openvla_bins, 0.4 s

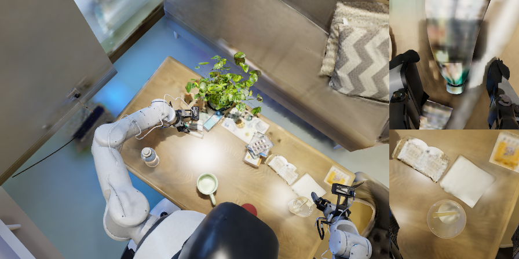R 527 265 1064, 16 -43 89, 97 23 -7, 119. L -37 -27 1412, 50 21 84, 3 96 -27, 65. Camera 1377, 0 -26 -97

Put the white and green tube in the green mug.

128 128 128 128 128 128 255 128 128 128 128 128 128 51
